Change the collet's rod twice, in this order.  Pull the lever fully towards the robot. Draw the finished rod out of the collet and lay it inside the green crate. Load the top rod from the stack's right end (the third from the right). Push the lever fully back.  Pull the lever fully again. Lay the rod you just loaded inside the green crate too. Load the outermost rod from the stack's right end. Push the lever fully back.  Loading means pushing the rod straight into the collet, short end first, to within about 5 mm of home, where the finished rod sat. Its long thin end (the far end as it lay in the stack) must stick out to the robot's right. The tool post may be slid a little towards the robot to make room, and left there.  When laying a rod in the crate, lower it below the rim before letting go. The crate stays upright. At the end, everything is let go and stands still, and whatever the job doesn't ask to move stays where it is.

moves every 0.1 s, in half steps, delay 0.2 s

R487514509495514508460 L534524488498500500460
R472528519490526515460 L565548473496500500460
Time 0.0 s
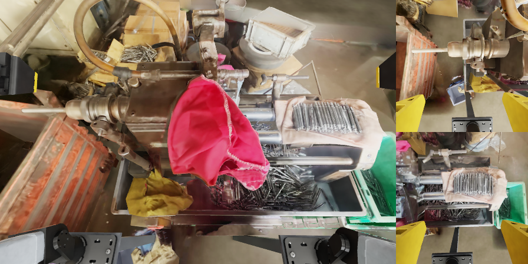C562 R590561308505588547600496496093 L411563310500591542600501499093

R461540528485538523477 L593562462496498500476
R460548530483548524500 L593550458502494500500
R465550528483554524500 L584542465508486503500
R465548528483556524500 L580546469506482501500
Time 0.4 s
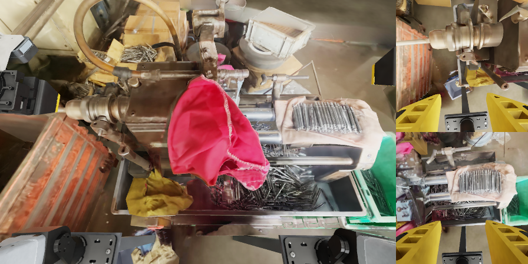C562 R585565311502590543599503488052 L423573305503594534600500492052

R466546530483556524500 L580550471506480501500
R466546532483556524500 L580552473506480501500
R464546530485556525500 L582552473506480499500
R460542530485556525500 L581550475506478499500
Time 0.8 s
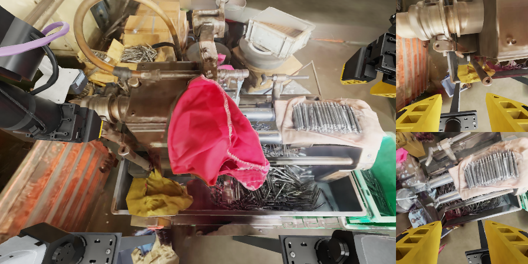C562 R577573317499595531592513462052 L442586297502595530599501489051

R458542530485556525500 L549530489508478497500
R456544529483554526500 L520512504508478499500
R454544531485554528500 L496498514508480499500
R450542531485554528500 L490494513508486501500
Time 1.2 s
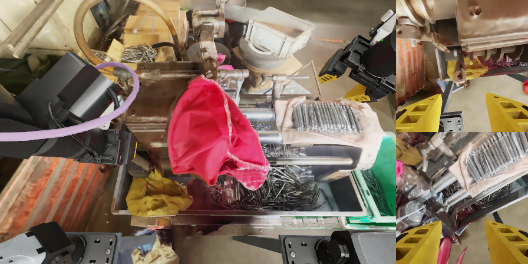C562 R572579321497597525580517442052 L453593292502595530600501491051

R446540532485552530500 L491496509506490503500
R444542530484552532500 L491496507506494505500
R444540532484552532500 L489496505504494504500
R442538532484552532500 L489496505504494504500
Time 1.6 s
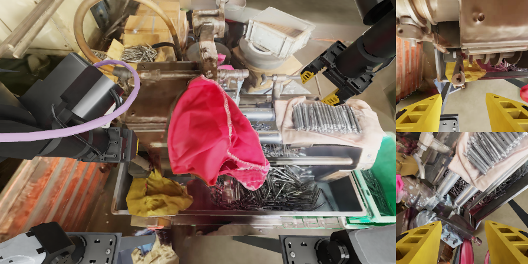C562 R567586326492598518561519423052 L454593292502595532600499495051

R440540530482550532500 L489496505504494504500
R440542530482550532500 L491496505504494504500
R440540530482550532500 L491496505504496504500
R441540528480550532500 L491496505504496504500
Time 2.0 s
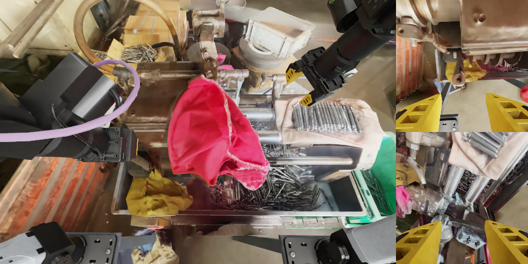C562 R559594332483597514535519408052 L453593293502595532600499496051

R441546526478548534500 L491496505504496504500
R441550522478546534500 L491496505504496504500
R440566511475534529500 L491496505504496504500
R437580501471522525500 L491498505504496502500
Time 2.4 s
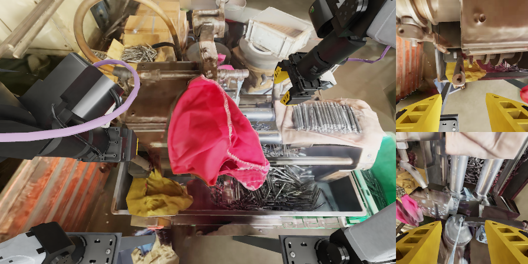C562 R553600338473595513510516402052 L453593293501595532600500496051

R450564494476512519500 L494498503
R467540490482508514500 L496498502
R481514488489504511500
R485506488491502507500
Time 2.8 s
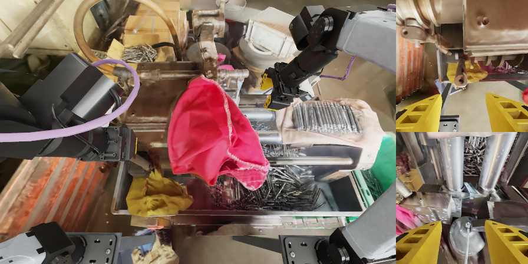C562 R547609339467594508501508400052 L453592293500594533600501497051

R487506487491502507500
R488506485489502507500
R488508485489502507500
R490508485489502505500
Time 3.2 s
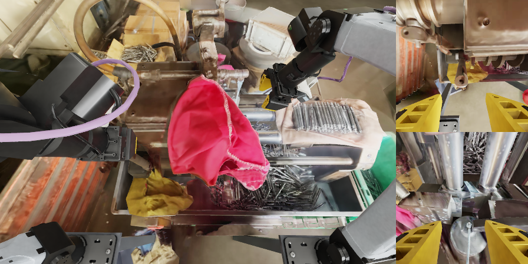C562 R547609340466594508500509400052 L453592293500594533600501497051

R489508487491500505500
R489508487491500505500
R489508487491500505500
R490508485491500505500
R490508485489500505500
R464510482489500509500 L498518502
R440512481488500515500 L498534504
R418514481488500519500 L499548506
R408518480486500521500 L503548510
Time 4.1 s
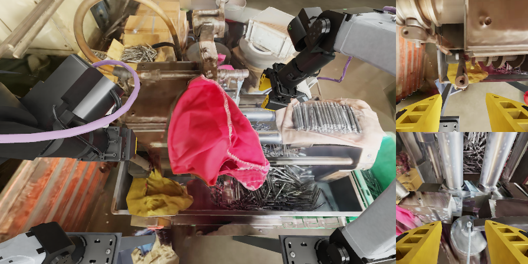C562 R545609340465593508500508400051 L452594293499594533600501498051

R410522480485500523500 L507546513506502497500
R412522480483502522500 L508544515506502497500
R438522463476502515500 L508544515506504497500
R462520445469500509500 L508544517508504497500
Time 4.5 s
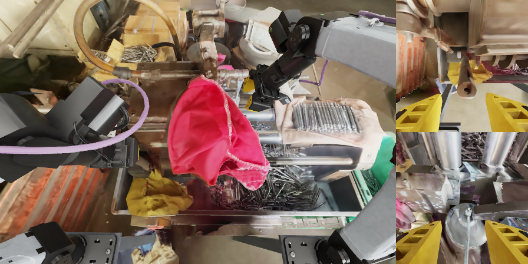C562 R531610339457590506501508400051 L451605293498595531600503499051

R481518419457500503500 L506528515506504497500
R489516398447498502500 L509512513506504497500
R490512370436496499500 L510496515506504497500
R490508336420494495500 L507496509504506498500
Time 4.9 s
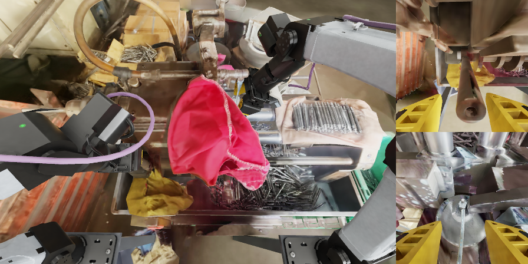C562 R527610337455589503501504400051 L451611293498594533600502500051

R488504316412492492500 L504498504
R489502295405488487500
R488500301409488488500
R489500314413490488500
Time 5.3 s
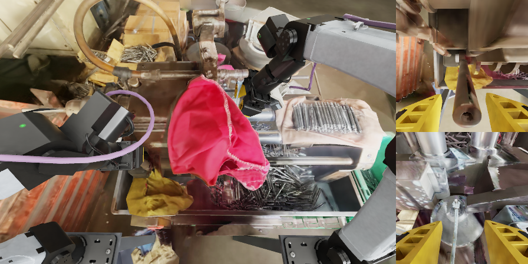C562 R527610332456590496502497400050 L451610295500594535600500500051

R490506356430494496500
R492512394445500502500
R503512418454500497500
R513510441460502494500
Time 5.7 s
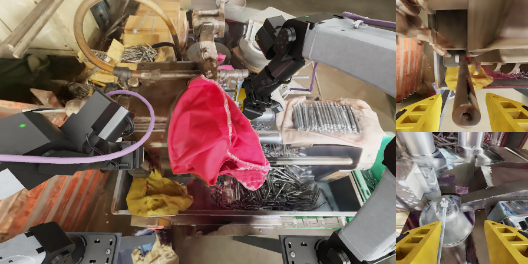C562 R527609330457590494503494400050 L451610295500594535600501498051

R524510464469502490500
R534508488479504486500
R541506511492504483500
R547504533502506480500
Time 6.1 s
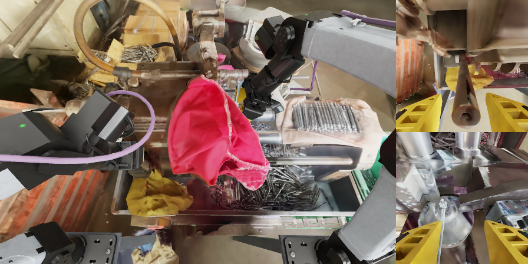C562 R527610330458590491503491400050 L451610295500594535600501498051

R549500552510504481500
R550502558514504479500
R531510528504502486500
R510516501495500493500
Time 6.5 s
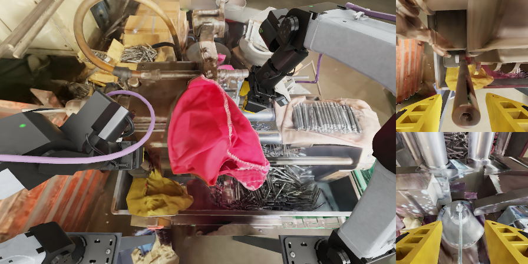C562 R533609338464593498498497400050 L451610295500594535600501498051

R499516488490500497500
R499514488490500497500
R503514490492500497500
R503514490492500497500
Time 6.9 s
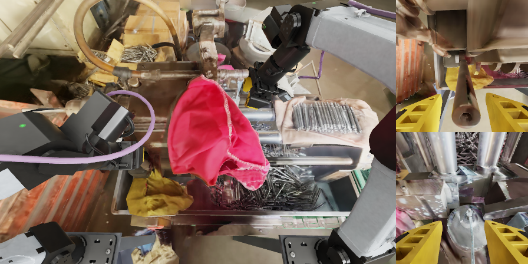C562 R534609340465594500497499400050 L451610295500594535600501498051

R505514491492500497500
R505514489492500497500
R505514489490500497500
R503514488490500497500
R503514488490500497500
R505514489490500497500
R505514489491500495500
R505512489490500497500
R503512488490500497500
R505512489490500497500
R503512488492500497500
R503512488492500497500
R503512488492500497500
R505512489491500495500
R505512489490500497500
R505512489492500497500
R505508489492500497500
R504508486492500497500
R504508486492500497500
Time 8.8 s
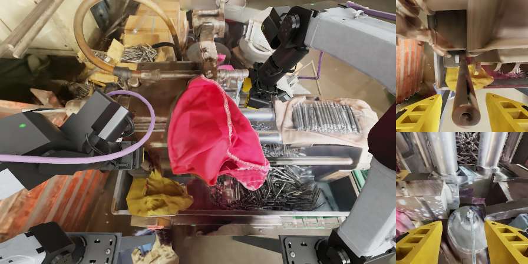C562 R534610340465594499497498400050 L451610295500594535600501498051

R503508488492500497500
R505508489492500497500
R505508489492500497500
R505508489492500497500
R504508486492500497500
R504508486492500497500
R503508488492500497500
R503508488492500497464 L500500500500500500460
R503506488492500497464 L500500500500500500460
R505506489492500497481 L500500500500500500469
R505506489492500497500 L498500500500498502476
R503506488492500497500 L498500500500498502476
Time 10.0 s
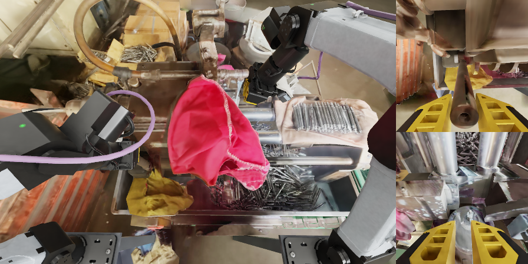C562 R534610340465594499497498400015 L452610295501594535600500497025

R503506488492500497500 L498500500500498502476
R503506488492500497500
R503506488492500497500
R499510488492500499500 L497502488506498503490
R493514487492500499500 L497504475514498502490
R489516491494500501500 L494508461524498503490
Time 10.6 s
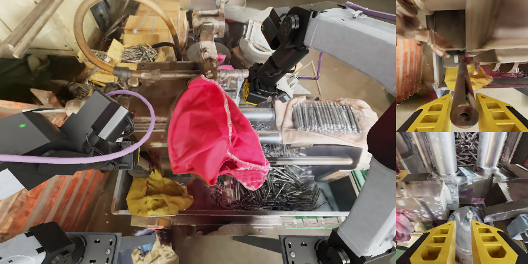C562 R534611340466594498497497400015 L452610295501594535600500497025

R485518490494498501500 L493510453530496501490
R481522490494498501500 L493512453530496501490
R477524489494498503500 L493514455528496501490
R477524491494500503500 L494512461526496501490
